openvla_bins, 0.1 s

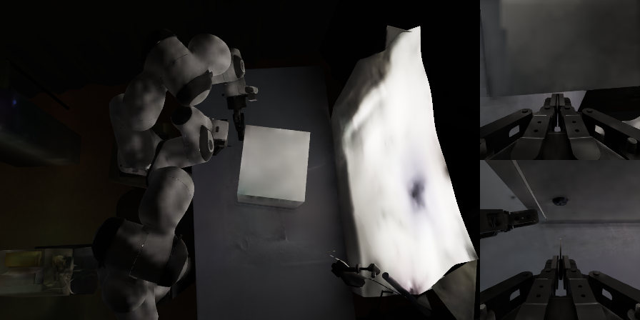R -70 -61 1399, 32 23 92, -11 97 -20, 5. L 4 -96 1457, 13 99 10, -15 12 -98, 1. Camera 1499, 0 -23 -97

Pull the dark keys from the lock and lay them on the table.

123 122 130 133 119 129 1 134 121 124 135 134 131 1
